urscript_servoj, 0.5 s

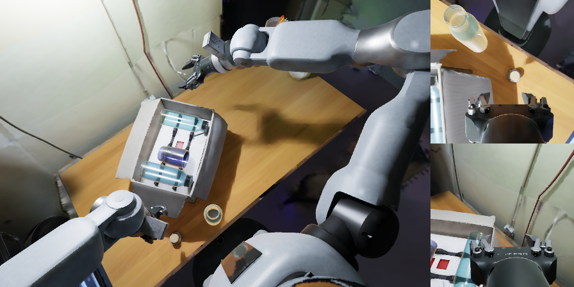R joints -114 -38 65 96 95 -19 -13, 630 -227 323, 62 42 -67, 66 -73 15, 72. L joints 123 51 -71 -126 -24 10 53, 291 125 160, -8 -7 -99, -52 85 -2, 67. Camera 147 11 963, 30 -25 -92, -63 -77 0
servoj([-1.9962, -0.6686, 1.1275, 1.6814, 1.6512, -0.3319, -0.2191]) # right
rq_move(74) # right
servoj([2.1421, 0.8953, -1.2332, -2.1918, -0.4115, 0.1755, 0.9212]) # left
rq_move(88) # left

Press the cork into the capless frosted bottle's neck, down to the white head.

rq_move(77) # right
servoj([2.2741, 0.9595, -1.1674, -2.2707, -0.2995, 0.3491, 0.7742]) # left
rq_move(90) # left
